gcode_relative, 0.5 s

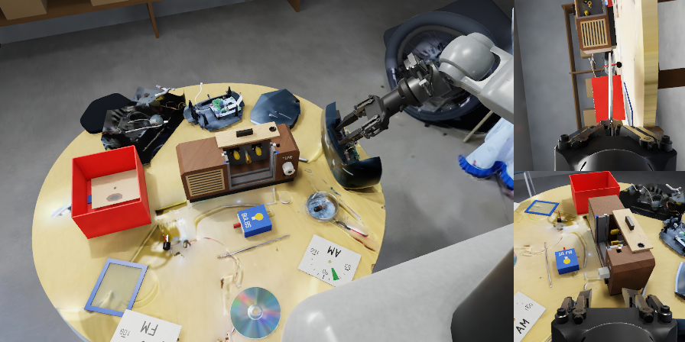R 527 -214 225, 22 66 -72, 96 -29 3, 47. L 219 382 48, 100 -6 1, 2 10 -99, 3. Camera -6 195 891, 58 -20 -79, -33 -94 0

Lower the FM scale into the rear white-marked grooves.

T1 G91 G1 X0.0 Y0.0 Z0.0 A0.0 B0.0 C0.0 S46.1
T2 G91 G1 X75.9 Y10.0 Z64.7 A17.4 B2.1 C-24.5 S0.0
